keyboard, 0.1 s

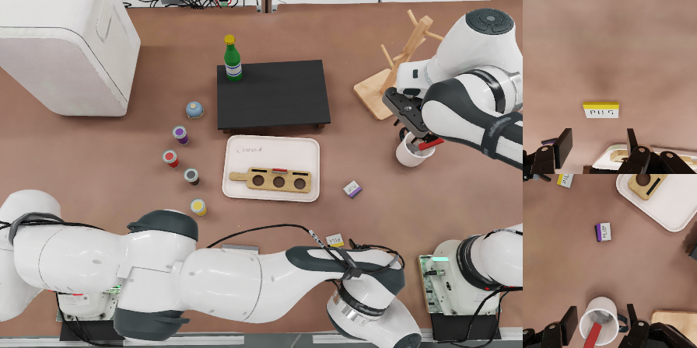R 359 774 407, 0 100 0, -58 0 81, 58. L 212 985 149, -17 74 65, -97 0 -25, 61. Camera 1037, -1 94 35, 100 2 0

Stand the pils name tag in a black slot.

L> f6 w2 x1
